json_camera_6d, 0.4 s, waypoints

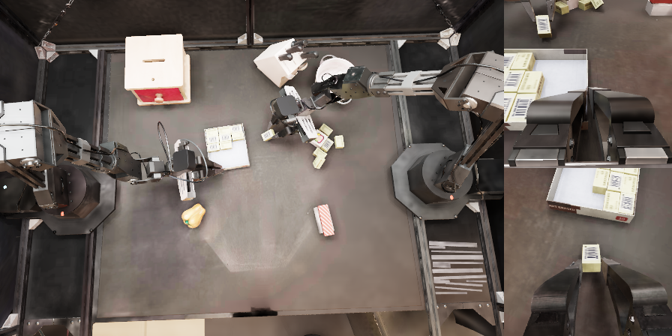R 57 -97 926, -67 43 61, -40 -90 19, 19. L -90 2 911, 89 -4 44, 15 96 -22, 1. Camera 917, 0 -22 -98
{"right": {"position": [0.057, -0.097, 0.926], "rotation": [-0.629, 0.119, -0.768, -0.399, -0.897, 0.188], "gripper": 0.019}, "left": {"position": [-0.090, 0.002, 0.911], "rotation": [0.420, -0.267, -0.867, 0.150, 0.963, -0.224], "gripper": 0.001}}

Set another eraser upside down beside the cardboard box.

{"right": {"position": [0.057, -0.097, 0.930], "rotation": [-0.631, 0.112, -0.768, -0.399, -0.895, 0.197], "gripper": 0.005}, "left": {"position": [-0.090, 0.002, 0.911], "rotation": [0.420, -0.267, -0.867, 0.150, 0.963, -0.224], "gripper": 0.000}}
